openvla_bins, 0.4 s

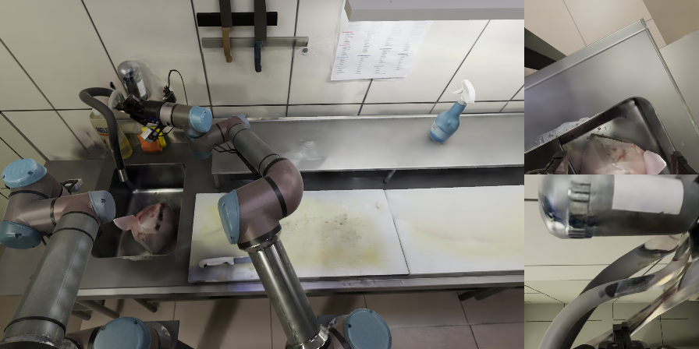R -475 -225 1013, -96 -18 23, 8 59 81, 0. L -538 168 937, 1 56 83, -90 -36 25, 87. Camera 1242, 0 -57 -82

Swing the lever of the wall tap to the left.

116 134 136 128 128 128 0 128 128 128 128 128 128 254
